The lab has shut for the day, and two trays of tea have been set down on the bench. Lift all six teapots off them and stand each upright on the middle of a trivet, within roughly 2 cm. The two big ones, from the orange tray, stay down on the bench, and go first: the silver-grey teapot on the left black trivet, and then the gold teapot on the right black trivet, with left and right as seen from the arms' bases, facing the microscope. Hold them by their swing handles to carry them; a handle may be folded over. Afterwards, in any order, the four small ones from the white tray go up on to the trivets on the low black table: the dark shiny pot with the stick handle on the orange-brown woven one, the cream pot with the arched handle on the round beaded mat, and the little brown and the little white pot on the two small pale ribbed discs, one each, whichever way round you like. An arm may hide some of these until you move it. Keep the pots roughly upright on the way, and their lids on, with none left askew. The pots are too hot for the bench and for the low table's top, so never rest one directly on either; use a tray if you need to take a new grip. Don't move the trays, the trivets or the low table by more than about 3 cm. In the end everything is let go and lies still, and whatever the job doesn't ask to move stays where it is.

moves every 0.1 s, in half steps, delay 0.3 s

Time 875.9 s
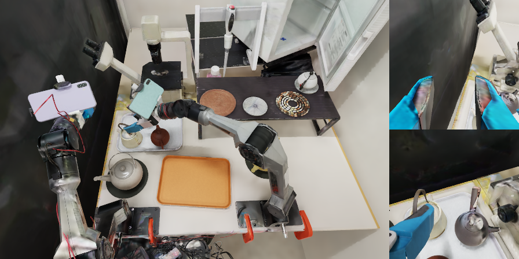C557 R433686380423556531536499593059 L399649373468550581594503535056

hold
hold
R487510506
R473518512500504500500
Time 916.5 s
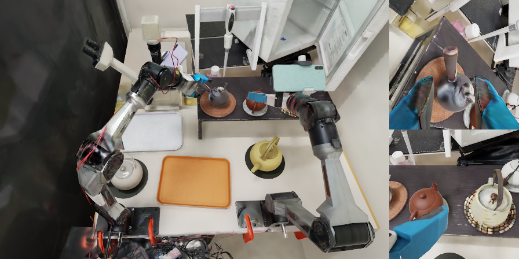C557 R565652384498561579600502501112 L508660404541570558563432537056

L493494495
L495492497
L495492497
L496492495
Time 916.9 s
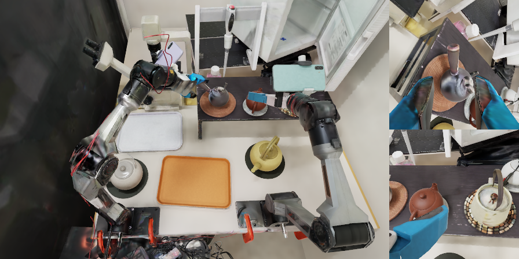C557 R565652384498561579600502501112 L505656400541571557564433538056

L497494497
L499494498
hold
hold
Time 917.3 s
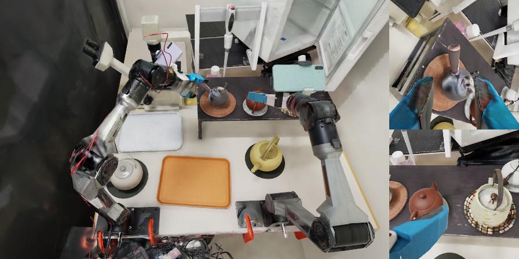C557 R565652384498561579600502501112 L505656400541571557564433538056

hold
hold
hold
hold
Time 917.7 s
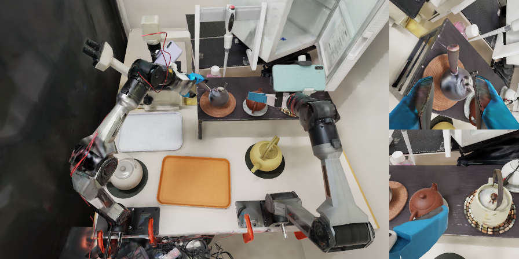C557 R565652384498561579600502501112 L504655400541571557564433538056

hold
hold
hold
hold
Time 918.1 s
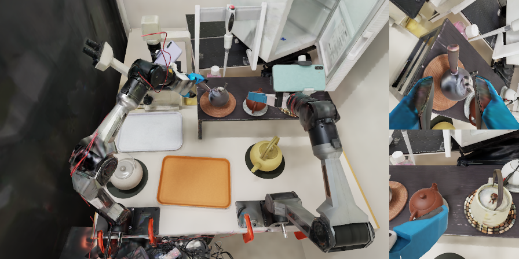C557 R565652384498561579600502501112 L504655400541571557564433538056

hold
hold
hold
hold
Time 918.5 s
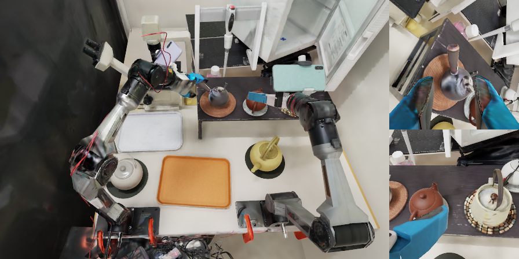C557 R565652384498561579600502501112 L504655400541571557564433538056

done
